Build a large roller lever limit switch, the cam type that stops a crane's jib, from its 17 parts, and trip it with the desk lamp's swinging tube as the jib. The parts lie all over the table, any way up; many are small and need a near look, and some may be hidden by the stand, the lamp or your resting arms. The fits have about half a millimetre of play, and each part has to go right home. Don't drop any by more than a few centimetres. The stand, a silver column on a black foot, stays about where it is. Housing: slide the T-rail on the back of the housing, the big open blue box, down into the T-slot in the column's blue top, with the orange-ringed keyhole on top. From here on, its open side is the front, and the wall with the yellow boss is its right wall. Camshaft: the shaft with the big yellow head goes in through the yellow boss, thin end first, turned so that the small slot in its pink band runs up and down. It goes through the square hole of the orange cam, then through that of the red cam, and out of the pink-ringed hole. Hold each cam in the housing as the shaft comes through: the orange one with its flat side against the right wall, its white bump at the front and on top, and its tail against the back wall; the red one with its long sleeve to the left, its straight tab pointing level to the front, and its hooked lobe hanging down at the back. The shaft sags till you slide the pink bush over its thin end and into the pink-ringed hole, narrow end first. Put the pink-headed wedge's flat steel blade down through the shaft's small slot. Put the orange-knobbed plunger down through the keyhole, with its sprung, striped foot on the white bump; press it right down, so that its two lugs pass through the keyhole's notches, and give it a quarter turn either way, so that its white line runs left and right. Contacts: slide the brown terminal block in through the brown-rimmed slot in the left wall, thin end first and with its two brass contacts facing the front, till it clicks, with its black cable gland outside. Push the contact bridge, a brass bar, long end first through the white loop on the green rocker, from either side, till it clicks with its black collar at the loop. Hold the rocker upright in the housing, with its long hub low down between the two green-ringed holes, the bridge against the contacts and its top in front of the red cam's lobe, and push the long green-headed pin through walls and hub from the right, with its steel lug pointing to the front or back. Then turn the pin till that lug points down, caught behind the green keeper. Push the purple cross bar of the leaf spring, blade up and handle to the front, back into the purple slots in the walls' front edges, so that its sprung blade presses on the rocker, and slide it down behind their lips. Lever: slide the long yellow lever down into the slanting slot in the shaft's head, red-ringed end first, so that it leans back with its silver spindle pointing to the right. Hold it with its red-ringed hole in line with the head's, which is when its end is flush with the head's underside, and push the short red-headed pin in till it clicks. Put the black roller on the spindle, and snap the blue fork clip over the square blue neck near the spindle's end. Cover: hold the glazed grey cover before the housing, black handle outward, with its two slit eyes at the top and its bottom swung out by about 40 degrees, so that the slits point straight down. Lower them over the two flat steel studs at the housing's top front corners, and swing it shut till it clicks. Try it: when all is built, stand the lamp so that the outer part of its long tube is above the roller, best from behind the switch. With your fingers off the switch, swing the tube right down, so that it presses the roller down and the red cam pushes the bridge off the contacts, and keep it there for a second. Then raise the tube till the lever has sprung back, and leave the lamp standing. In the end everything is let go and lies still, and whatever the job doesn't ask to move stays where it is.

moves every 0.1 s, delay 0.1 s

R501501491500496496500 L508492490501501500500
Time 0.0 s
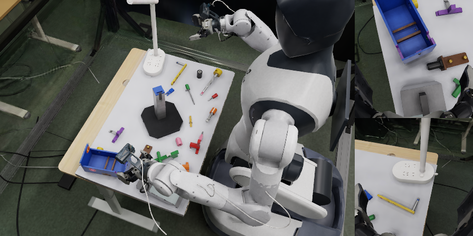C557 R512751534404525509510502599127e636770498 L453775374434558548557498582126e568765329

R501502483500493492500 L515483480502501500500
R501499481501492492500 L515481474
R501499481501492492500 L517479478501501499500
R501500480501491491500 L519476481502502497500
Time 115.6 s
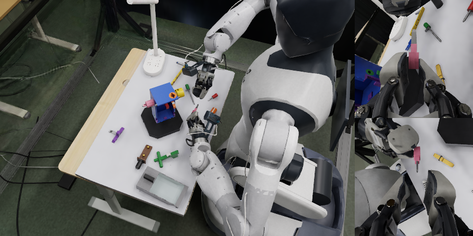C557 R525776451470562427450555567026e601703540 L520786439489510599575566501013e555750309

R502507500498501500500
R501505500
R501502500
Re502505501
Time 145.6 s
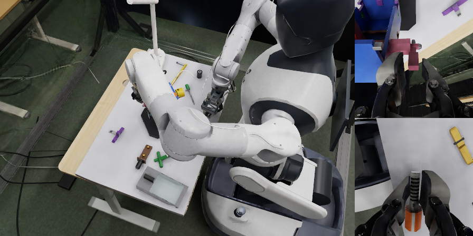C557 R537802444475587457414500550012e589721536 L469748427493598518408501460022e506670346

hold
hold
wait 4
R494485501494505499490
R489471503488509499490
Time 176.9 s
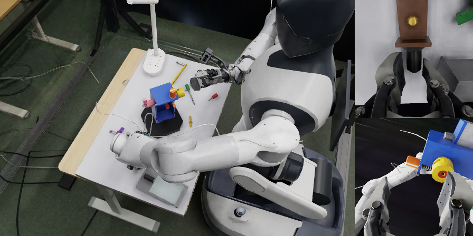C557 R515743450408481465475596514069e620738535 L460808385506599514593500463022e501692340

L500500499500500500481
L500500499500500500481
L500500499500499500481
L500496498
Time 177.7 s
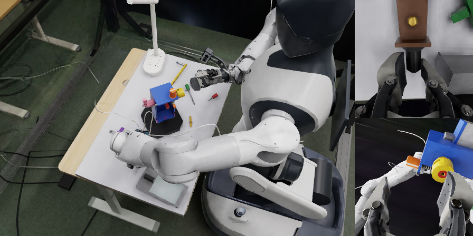C557 R515743450408481465475596514069e620738535 L460803385506599514593500464020e502690338

L499493499
hold
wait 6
R495509506506494502500 L497495507505504505490
R490519513511489503500 L494490514511507510490
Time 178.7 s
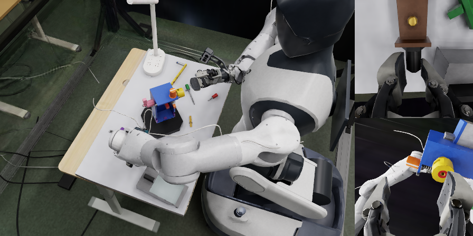C557 R516743449410481460473595515069e620737535 L459801385503599516592503462020e503687335

R483516519516490503500 L495486519515508512490
R482506516517490502500 L495485519515508512490
R482495512517491501500 L495485520514508512490
R481492512518492501500 L495485520514508512490
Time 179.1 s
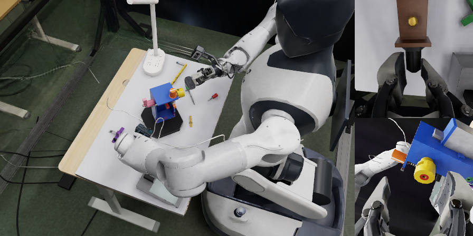C557 R510748454417489445469591529069e620732537 L456796391490594533586525455020e506687328

R481488509518492501500 L496485519515508512490
R480487509518492501500 L495486518514507512490
R480485506518492501500 L495487518514508512490
R480485505518492502500 L496487519514508512490
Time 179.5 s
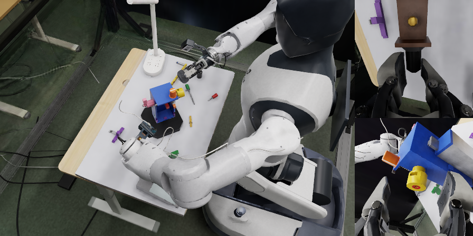C557 R503745456427508433464580548069e616728539 L453790399478580555571552453020e509688321

R479484504518492502500 L495487517514508512490
R478485504518493502500 L496487518514508512490e503514492
R477486503518493502500 L495487517514508512490e502515494
R476488501518493501500e467501496 L494487517514507511490
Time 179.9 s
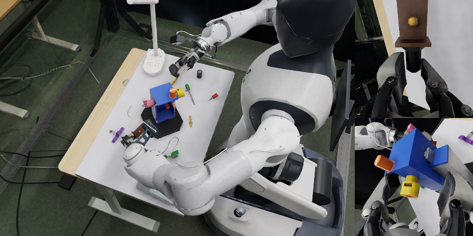C557 R496742457435525428456565562069e606726538 L451784406473563573555572458020e510692319

R473489499518494500500e461500493 L493487516514507512490
R470489498518495500500 L494488517513508512490
R466494495517497500500 L496490516512508511490
R464499492516498499500 L495490515511507511490
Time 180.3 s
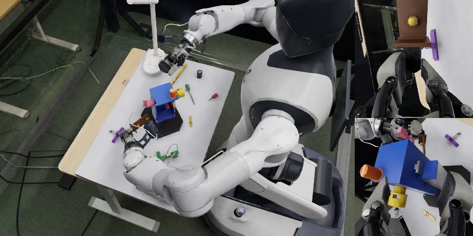C557 R486740456440542432452549573069e593726536 L449779412472545585540586467020e510697319

R472503492512499498500 L496493511508505508490
R485500497505500499500 L496491513510506509490
R495500501 L495487517513508511490
L495489518513508512490
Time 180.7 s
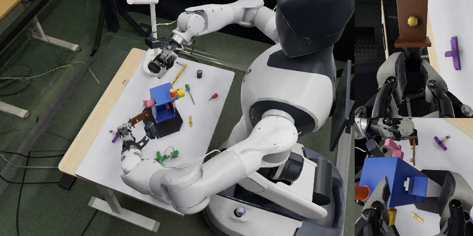C557 R477740454442552437452540578069e581723532 L447775417475528593524595478020e508702323

L494489516512507512490
L496494511508504507490
L496495509507503506490e500519508
L497493510507504506490e500520509
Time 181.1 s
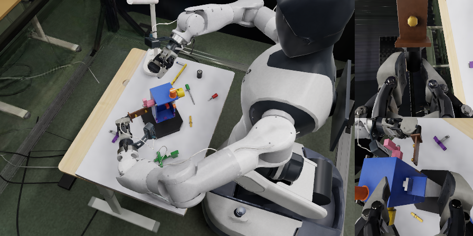C557 R477740454442552437452540578069e581723532 L445771422481510598508599492020e506711329

L497493510507504506490
L497493508506503505490
L498496506504502503490
L501498505
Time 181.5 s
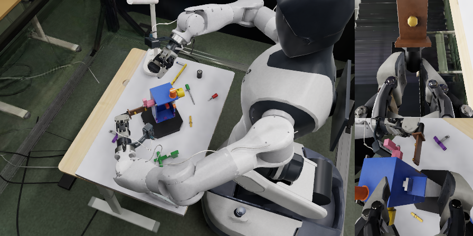C557 R477740454442552437452540578069e581723532 L444769425485502599502600499020e506716332

L505498505
L507499505
L506499503e504504493
L504499502e504504494
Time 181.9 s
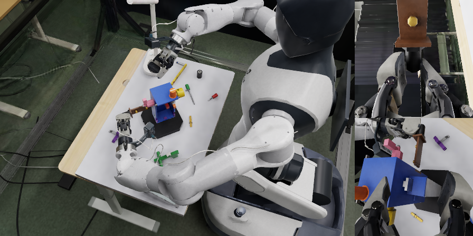C557 R477740454442552437452540578069e581723532 L446769426486501599501600499020e506716332

L500497501
L500497501
L500498501
hold
hold
L500498501
L500498501
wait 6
L501500501
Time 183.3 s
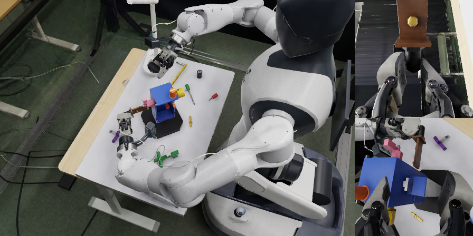C557 R477740454442552437452540578069e581723532 L447769426485500599501600500020e506717331

L503500502
L503500501
L502500500
hold
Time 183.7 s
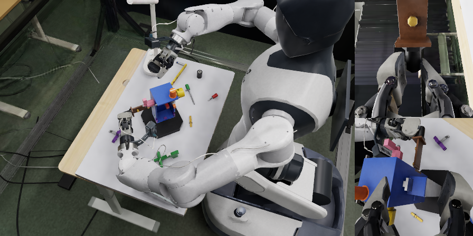C557 R477740454442552437452540578069e581723532 L447768427485500599501600500020e506717331

hold
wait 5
L501501501
L502501501
L503500501
